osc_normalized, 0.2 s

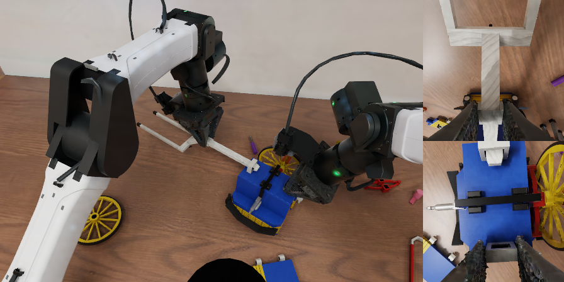R 313 -142 119, 23 39 -89, 86 -51 0, 26. L 421 43 120, -10 -20 -97, 86 -51 1, 19. Camera -25 2 567, 70 4 -71, 9 -100 3

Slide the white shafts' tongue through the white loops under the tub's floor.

[0.000, 0.000, 0.000, 0.000, 0.000, 0.000, 0.69, 0.000, 0.006, 0.002, 0.005, -0.008, 0.001, 0.91]
